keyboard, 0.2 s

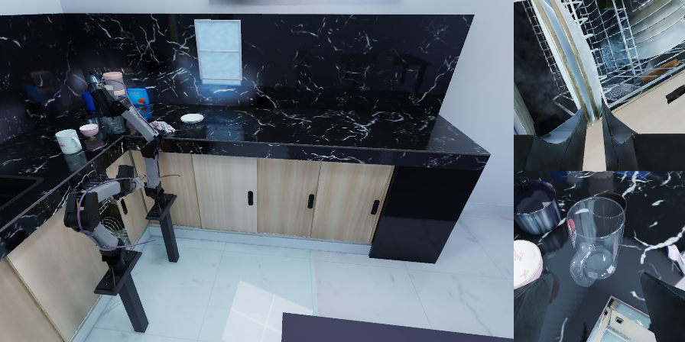R -781 495 1416, -39 17 91, 92 3 39, 86. L -738 822 1118, -57 55 61, 42 83 -36, 14. Camera 649, 0 52 85, 100 0 0

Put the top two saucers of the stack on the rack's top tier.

R> a3 f2 e1 l1 L> f1 s1 x14
